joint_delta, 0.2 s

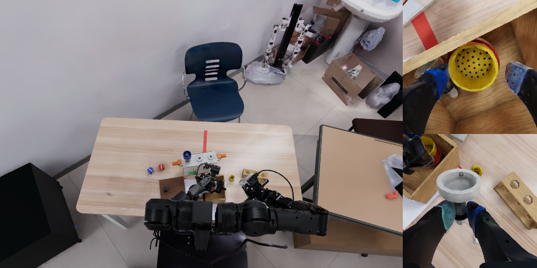R joints -9 87 -45 111 53 2 4, 216 -185 162, 51 49 -70, 69 -73 0, 12. L joints -16 1 50 73 -15 27 63, 258 -30 50, 30 -12 -95, -35 -94 0, 59. Camera -176 15 1324, 50 2 -86, 4 -100 1

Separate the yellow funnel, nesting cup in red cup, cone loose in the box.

R500500500500500500500488 L500500500500500500500499
